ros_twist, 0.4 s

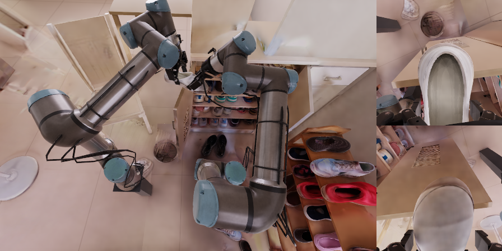R 356 -69 288, 24 52 -82, -91 42 0, 87. L 383 -17 282, -12 -26 -96, 91 -42 0, 76. Camera -199 -47 860, 48 -1 -87, 2 -100 2

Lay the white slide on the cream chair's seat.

right_twist: {linear: {x: -0.102, y: -0.228, z: 0.052}, angular: {x: 0.03, y: 0.12, z: -0.26}}
right_gripper: {position: 0.088}
left_twist: {linear: {x: 0.117, y: 0.239, z: -0.047}, angular: {x: 0.00, y: 0.01, z: -0.13}}
left_gripper: {position: 0.035}
